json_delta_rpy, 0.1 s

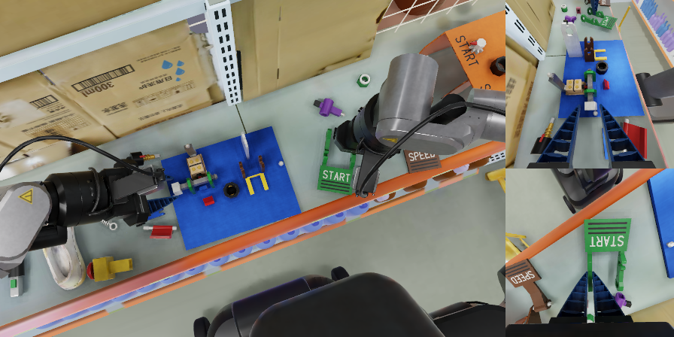R 322 -256 32, 0 0 -100, 48 88 0, 8. L 362 130 56, -3 -71 -70, -100 3 0, 35. Camera 205 11 846, 18 -6 -98, -33 -94 0

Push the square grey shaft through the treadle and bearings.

{"right": {"grip": 0.00}, "left": {"position": {"x": 0.0, "y": -1.6, "z": -1.4}}}
